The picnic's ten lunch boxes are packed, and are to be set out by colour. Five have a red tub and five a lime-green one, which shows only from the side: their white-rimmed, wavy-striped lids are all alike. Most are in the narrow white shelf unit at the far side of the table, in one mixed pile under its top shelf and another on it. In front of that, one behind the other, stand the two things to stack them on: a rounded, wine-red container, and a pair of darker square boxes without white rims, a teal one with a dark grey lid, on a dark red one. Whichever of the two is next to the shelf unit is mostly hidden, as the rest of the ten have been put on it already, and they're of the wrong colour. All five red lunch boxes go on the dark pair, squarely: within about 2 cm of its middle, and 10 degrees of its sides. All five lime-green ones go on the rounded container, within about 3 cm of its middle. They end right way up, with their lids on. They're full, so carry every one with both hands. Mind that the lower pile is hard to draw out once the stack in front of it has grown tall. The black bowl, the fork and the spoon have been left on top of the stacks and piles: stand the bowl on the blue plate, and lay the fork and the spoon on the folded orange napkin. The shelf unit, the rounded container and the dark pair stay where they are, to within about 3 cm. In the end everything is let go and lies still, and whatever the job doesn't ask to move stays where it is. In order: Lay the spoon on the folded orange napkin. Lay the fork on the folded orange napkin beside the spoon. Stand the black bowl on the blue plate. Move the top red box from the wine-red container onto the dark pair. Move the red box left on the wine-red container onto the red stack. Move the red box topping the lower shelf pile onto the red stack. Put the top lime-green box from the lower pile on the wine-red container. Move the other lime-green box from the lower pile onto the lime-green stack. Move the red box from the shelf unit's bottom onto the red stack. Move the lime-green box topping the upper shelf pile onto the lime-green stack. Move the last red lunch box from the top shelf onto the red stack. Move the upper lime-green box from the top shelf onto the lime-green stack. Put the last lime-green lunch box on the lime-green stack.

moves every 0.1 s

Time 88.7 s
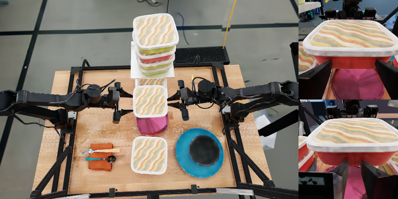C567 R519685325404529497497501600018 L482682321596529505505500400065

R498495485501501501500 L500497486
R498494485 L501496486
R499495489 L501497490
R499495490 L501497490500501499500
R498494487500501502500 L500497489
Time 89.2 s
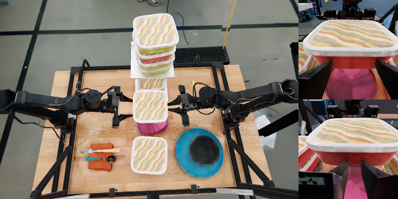C567 R519685319404529498498500600018 L482681316596529504504500400065

R498494484 L500497486
R498494485 L500496486500501500500
R498496486500501501500 L500497486
R498495486 L500497487
R498495485 L500497486500501499500
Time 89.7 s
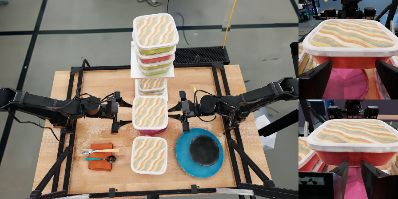C567 R519684310404529499499499600018 L482681308596529502502501400065

R498495489 L501496490
R498497489499501501500 L501498490
R498497488 L501498488
R498497485 L500498486500501499500
R498496486500501501500 L500497487
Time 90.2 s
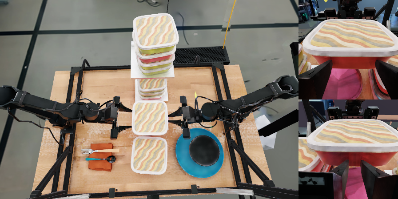C567 R519683304404529500500499600018 L481680302596529501501501400065

R498495486 L501498487
R498496485500501501500 L501498486
R498497486 L500498486500501500500
R498497490 L501498490
R498497490499502501500 L501498491
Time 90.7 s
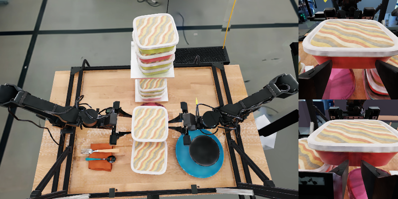C567 R519683297404528501500498600018 L481680296596529500499502400065

R497497488 L501498488
R497496486 L501498487
R498496487 L501497487499500499500
R498496486500502501500 L501497487
R498496486 L501497486499501499500
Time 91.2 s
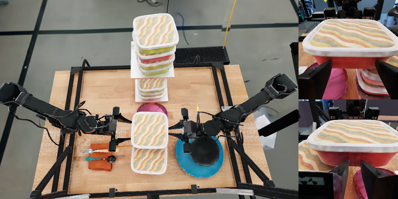C567 R519683290404528503502498600018 L481680289596528499498502400065

R497497486 L501498487
R497496491 L501497491
R498497491 L501498490
R498497488499502501500 L501498489500500499500
R497497486 L501497487
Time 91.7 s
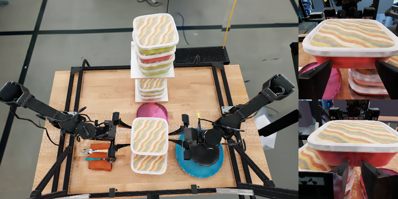C567 R519683283404528504503497600018 L481681283596528498497502400065

R497496487 L501498487500501500500
R498497487 L501498486
R498497486 L502497487
R497497487499502501500 L501498488
R497496491 L501498491
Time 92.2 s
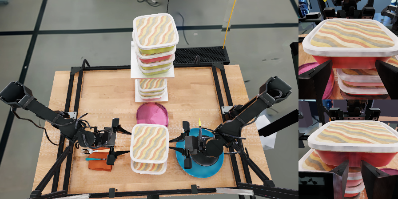C567 R519683276404527505504497600018 L481681276596528496495503400065

R497498493 L501499492499500499500
R497498492 L502498492
R498498492 L502499492
R498498493500502501500 L502498493
R497498494 L502498493499500500500
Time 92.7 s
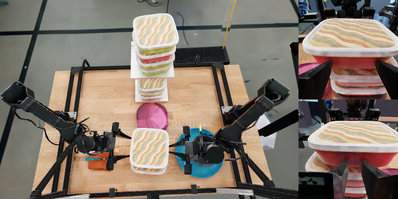C567 R519683271404527505505496600018 L481681272596528495494503400065

R497498495 L502499494
R497498496 L501498495
R497497496 L502498495
R498497496 L502498496
R497498498 L502499497
